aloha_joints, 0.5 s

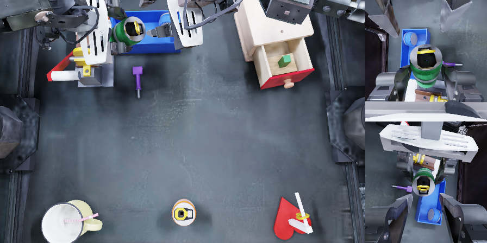R joints -21 11 -10 5 50 142, 179 61 257, 15 59 -79, 94 17 31, 43. L joints 26 -9 25 6 49 -159, 185 118 187, 25 -33 -91, -97 -7 -24, 53. Camera -108 3 744, 18 0 -98, -2 -100 0
[0.460, -0.151, 0.439, 0.107, 0.861, -2.772, 0.84, -0.362, 0.200, -0.175, 0.090, 0.871, 2.478, 0.68]

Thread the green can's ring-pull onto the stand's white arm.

[0.460, -0.151, 0.438, 0.106, 0.861, -2.772, 0.19, -0.351, 0.194, -0.164, 0.083, 0.860, 2.486, 0.70]
